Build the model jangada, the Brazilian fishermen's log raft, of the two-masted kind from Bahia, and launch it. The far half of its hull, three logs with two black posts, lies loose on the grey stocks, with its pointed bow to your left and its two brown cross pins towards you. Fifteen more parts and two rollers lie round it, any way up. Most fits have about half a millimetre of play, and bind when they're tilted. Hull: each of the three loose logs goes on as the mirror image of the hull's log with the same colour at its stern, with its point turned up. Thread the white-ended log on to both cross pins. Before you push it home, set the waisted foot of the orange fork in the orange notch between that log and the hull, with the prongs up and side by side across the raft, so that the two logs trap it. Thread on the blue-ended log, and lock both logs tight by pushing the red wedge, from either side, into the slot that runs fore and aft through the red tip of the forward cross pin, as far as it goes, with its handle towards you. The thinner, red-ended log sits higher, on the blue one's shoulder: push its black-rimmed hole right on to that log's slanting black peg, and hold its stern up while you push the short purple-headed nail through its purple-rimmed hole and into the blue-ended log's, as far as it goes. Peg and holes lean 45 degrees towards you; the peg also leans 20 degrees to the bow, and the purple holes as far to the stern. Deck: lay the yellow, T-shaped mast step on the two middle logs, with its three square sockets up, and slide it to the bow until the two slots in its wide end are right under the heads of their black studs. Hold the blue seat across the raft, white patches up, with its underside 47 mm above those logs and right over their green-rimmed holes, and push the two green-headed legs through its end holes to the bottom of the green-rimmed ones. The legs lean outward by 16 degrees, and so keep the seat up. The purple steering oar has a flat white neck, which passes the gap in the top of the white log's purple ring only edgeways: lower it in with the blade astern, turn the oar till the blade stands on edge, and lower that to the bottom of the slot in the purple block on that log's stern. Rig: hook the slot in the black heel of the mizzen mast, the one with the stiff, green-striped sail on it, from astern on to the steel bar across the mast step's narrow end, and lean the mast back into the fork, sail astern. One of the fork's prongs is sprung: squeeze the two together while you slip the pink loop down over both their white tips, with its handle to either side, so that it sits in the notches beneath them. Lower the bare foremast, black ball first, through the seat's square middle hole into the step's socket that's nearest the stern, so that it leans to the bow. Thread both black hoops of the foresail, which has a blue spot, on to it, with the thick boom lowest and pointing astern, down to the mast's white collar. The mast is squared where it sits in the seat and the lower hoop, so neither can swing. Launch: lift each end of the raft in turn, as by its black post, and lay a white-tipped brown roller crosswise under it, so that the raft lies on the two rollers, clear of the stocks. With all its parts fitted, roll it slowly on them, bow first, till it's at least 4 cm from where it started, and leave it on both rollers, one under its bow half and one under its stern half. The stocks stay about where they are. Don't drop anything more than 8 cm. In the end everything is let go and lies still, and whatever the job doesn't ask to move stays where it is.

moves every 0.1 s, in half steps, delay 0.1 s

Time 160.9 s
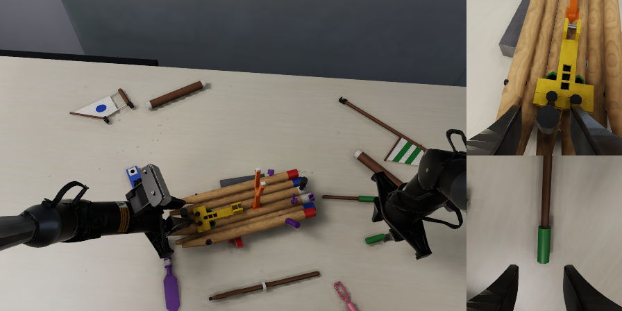C557 R572671319498600501526501404034 L475669328570564532541501409037

L502502502500500500463
L500500502500500500463
L500500502500500500478
L500500502500500500485
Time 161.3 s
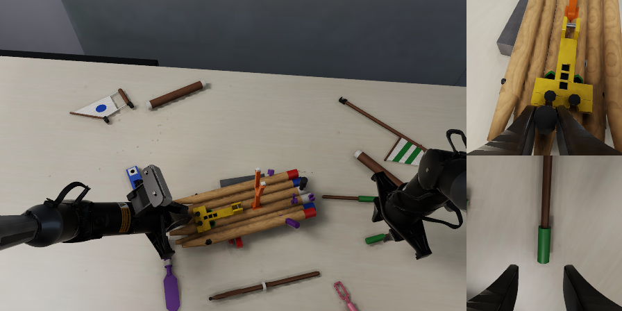C557 R572671319498600501526501404034 L475670328570564532541500409016

L500500500500500500485
L500500502500500500485
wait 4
L506494503502502500490
L511488505502504498490
L513490509
L513492511502506498490
L515492513502508498490
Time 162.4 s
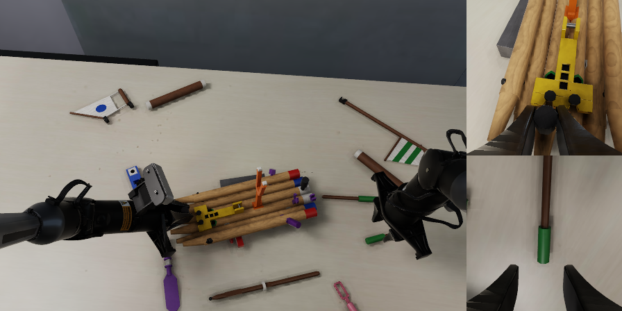C557 R572671319498600501526501404034 L476670328570564531540500408016

L515492513500508498490
L517492510500508498490
L517492510500508498490
L517492510502508498490
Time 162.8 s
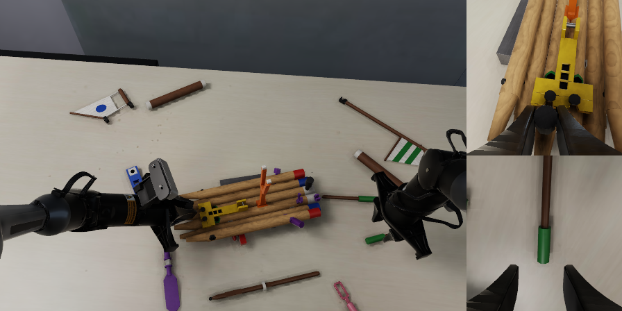C557 R572671319498600501526501404034 L478670331571564528536500407016

L517492512502508498490
L513492507500506498490
L506496501
L500500498500500498490
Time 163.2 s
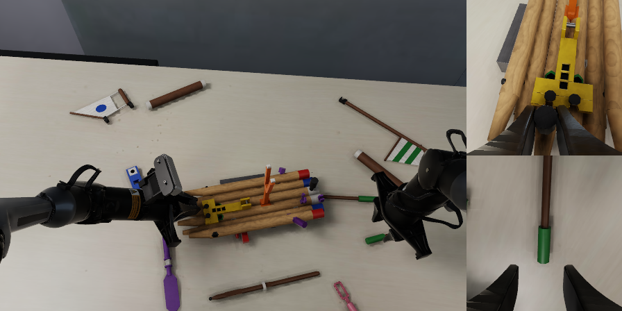C557 R572671319498600501526501404034 L479670332572564526534501406016

hold
L502500496
L502500496
L502500496
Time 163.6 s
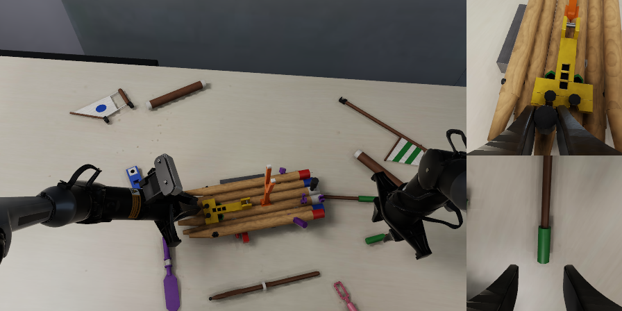C557 R572671319498600501526501404034 L480670332572564526533501406016

L502500496
L502500496
L500500496
L500500496
L500500496
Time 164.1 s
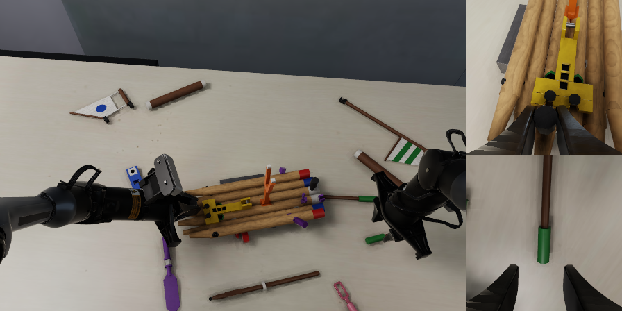C557 R572671319498600501526501404034 L480670332572564526534501406016

L502500496
L502500496
hold
L500498498498500500522
L500498498498500500522
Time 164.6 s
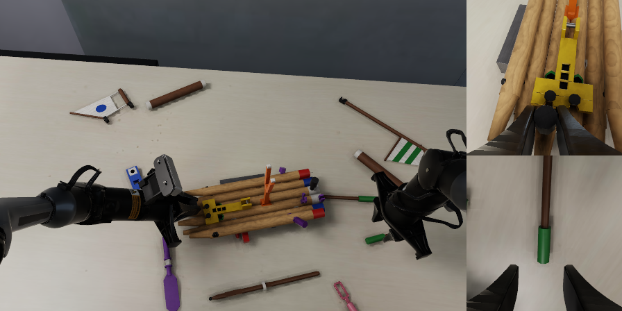C557 R572671319498600501526501404034 L480670332573563526534501406018

L500500498498500500517
hold
hold
hold
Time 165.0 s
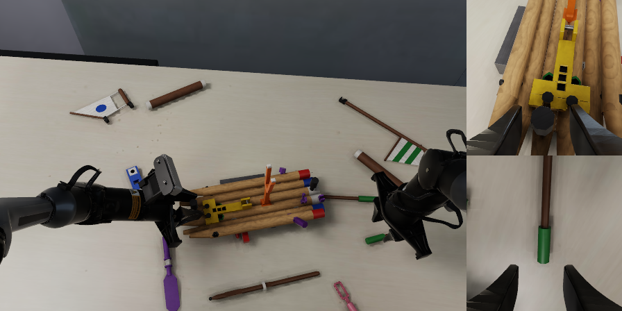C557 R572671319498600501526501404034 L480670332573563526534499406036

hold
hold
hold
hold
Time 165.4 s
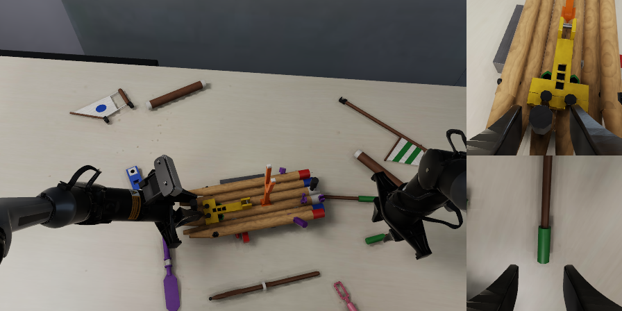C557 R572671319498600501526501404034 L480670332573563525534499406036

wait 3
R496508498
R494514497498498502500
R493528495
R495542492
